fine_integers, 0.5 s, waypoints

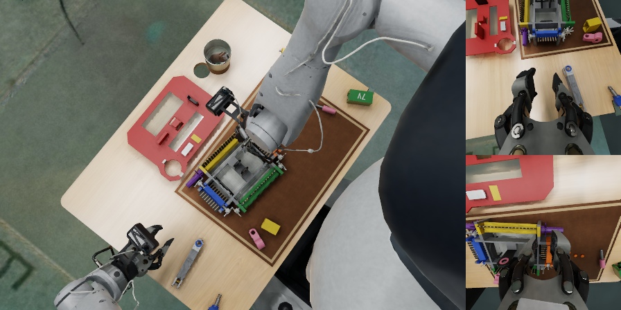R 356 -120 82, 32 -4 -95, -8 -100 2, 25. L 344 232 97, -11 -81 -57, -99 14 0, 30. Camera 224 105 1109, 10 -14 -98, -80 -60 0
35623,-11989,8224,30684,-1132,5143,2503,34427,23225,9738,15104,-17311,7892,2987

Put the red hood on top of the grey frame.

50491,-10230,6928,30965,-126,4936,2517,34590,23264,9728,15105,-17341,7909,3038
